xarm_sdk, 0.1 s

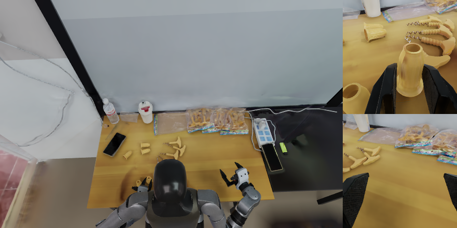R 170 -277 181, 89 38 -26, 39 -92 -2, 82. L 160 132 57, 95 -25 -19, -26 -96 -5, 25. Camera -163 -10 1152, 57 1 -82, -2 -100 -2
right.set_servo_cartesian([170.4, -276.9, 181.2, -175.9, -74.8, 19.0])
right.set_gripper_position(850)
left.set_servo_cartesian([160.1, 131.9, 56.7, -164.6, -78.9, -30.4])
left.set_gripper_position(254)

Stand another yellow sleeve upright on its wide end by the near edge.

right.set_servo_cartesian([170.4, -276.9, 181.3, -176.0, -74.8, 19.1])
left.set_servo_cartesian([146.3, 126.4, 50.0, -176.4, -78.4, -18.2])
left.set_gripper_position(147)
